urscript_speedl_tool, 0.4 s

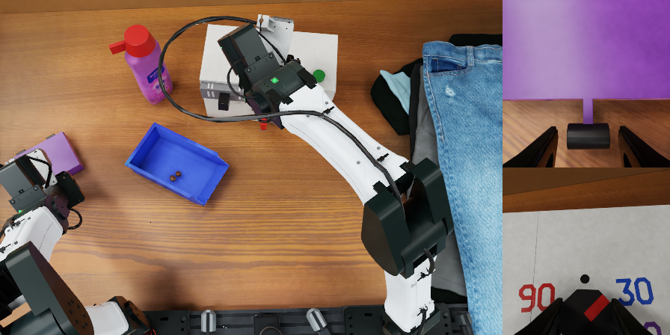R 43 708 457, 14 68 72, 98 0 -19, 30. L -407 860 247, -30 83 46, 84 1 54, 39. Camera 894, 0 95 33, 100 0 0

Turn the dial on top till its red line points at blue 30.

speedl(in_tool([0.000, -0.007, 0.000, -0.31, 0.00, 0.27]), a=5) # right
rq_move(191) # right
speedl(in_tool([0.000, 0.000, 0.000, 0.00, 0.01, 0.00]), a=5) # left
rq_move(143) # left
